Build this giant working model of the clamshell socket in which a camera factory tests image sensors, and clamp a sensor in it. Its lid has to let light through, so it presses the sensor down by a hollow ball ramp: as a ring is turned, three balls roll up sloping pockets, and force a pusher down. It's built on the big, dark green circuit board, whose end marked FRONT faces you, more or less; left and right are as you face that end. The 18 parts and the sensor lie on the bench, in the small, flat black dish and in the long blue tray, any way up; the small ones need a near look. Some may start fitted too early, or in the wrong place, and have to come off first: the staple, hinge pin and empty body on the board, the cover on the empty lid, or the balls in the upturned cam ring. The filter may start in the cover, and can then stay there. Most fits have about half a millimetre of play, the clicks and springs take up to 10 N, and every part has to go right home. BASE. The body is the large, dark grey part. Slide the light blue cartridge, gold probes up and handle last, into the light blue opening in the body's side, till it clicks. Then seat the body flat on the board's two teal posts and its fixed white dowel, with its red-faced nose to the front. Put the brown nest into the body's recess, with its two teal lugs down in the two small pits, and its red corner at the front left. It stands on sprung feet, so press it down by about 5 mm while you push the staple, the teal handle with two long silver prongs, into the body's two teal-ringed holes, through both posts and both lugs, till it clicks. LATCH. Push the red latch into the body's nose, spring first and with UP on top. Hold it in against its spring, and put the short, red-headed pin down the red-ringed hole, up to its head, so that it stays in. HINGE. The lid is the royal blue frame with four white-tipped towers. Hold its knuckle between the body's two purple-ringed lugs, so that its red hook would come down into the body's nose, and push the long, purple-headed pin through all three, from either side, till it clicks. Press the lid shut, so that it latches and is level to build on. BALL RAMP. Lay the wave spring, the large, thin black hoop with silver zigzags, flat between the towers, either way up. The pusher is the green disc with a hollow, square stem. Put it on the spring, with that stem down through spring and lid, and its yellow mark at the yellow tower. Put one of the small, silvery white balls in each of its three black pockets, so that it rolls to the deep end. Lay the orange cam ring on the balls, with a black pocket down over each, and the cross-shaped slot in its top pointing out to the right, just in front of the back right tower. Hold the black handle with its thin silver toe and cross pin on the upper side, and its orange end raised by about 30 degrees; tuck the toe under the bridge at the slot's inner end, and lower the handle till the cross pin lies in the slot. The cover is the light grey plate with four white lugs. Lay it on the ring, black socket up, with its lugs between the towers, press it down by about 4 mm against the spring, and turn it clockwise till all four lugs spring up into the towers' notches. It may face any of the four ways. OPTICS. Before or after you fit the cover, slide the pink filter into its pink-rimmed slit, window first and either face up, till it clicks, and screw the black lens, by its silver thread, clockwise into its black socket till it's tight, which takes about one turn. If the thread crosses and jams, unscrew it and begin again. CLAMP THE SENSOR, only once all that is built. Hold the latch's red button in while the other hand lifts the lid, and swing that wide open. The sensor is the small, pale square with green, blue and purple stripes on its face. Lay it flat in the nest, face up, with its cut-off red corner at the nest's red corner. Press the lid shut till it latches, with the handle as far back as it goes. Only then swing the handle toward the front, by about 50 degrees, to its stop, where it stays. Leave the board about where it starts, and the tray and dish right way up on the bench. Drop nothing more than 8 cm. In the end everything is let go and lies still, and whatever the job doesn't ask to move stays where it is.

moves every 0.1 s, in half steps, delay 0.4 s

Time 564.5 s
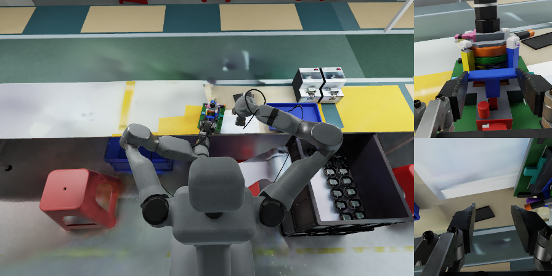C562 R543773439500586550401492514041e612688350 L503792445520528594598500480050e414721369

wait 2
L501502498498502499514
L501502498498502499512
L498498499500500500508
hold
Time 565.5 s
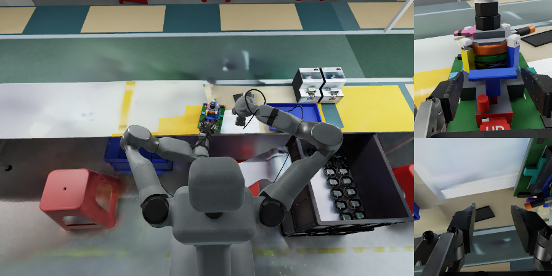C562 R543773439500586550401492514041e612688350 L503794444520528594598499480060e413723369

L500448473489500503500
L524460497480500502500
L538496525472500504500
L527500527485502502500
L507496517
L497518501
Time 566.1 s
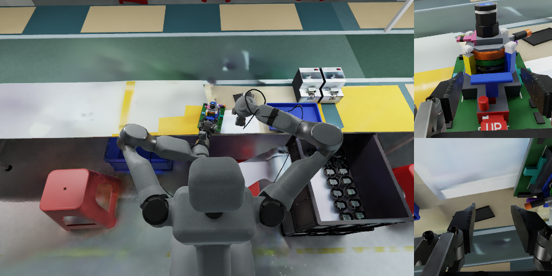C562 R543773439500586550401492514041e612688350 L503790441519536592598500480060e412718368

L497526497
L497530495
L497528495
L496528492
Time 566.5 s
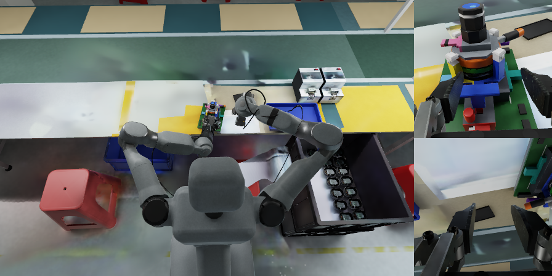C562 R543773439500586550401492514041e612688350 L507790445519544588598499479060e413716369

L495532488
L497522491
L496520492
L499508497
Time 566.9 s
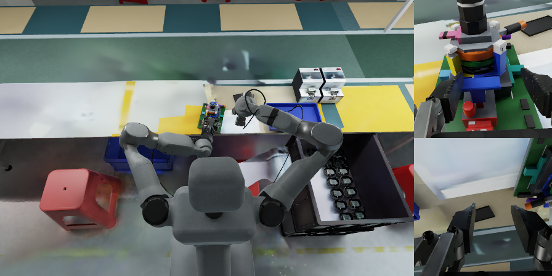C562 R543773439500586550401492514041e612688350 L507793444519543588598499479060e414718369

L501496503
L501482503
L502468501
L502474501
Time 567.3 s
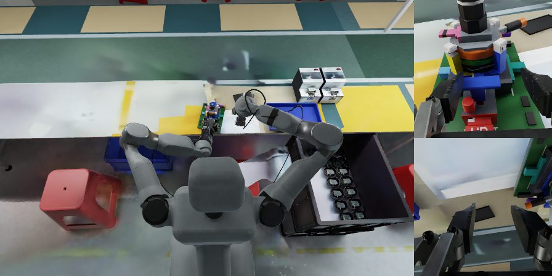C562 R543773439500586550401492514041e612688350 L507794444520543588598499479060e414718369

L500490500
hold
hold
hold
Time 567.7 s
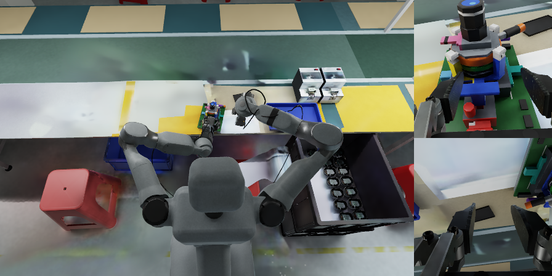C562 R543773439500586550401492514041e612688350 L507791444519544588598499479060e413716369

hold
R496504505497508510481 L494482479
R494506513493514517481 L490462457
R495506515493516517487 L495454450
R495506517494518519500 L489456448
R491508516493518523500 L477458447
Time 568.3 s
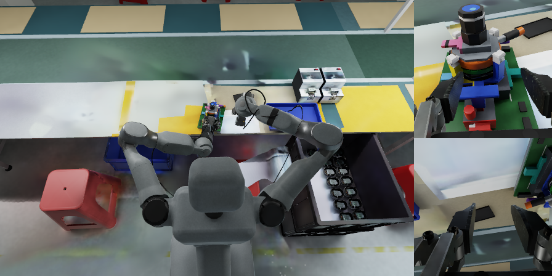C562 R543773439500587550402491515038e612688350 L506789443519544588598499479060e413715368

R496506513495514517500 L482468459
R498504514493514515500 L466484468
R491506514490516518500 L445494474
R495506517493516517500 L438500476
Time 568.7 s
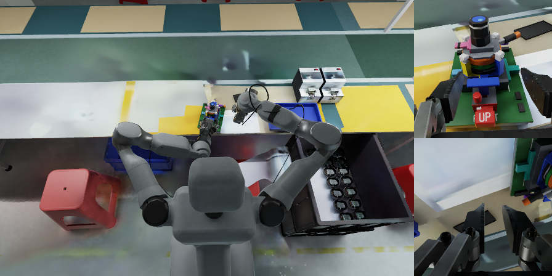C562 R541774442493589546406479527022e613690351 L503781434518544588598500480060e408710365

R495506517493514517500 L441500475
R493506515490516518500 L435500473
R495506515491516516500 L438500476
R492508518488518517500 L467500485
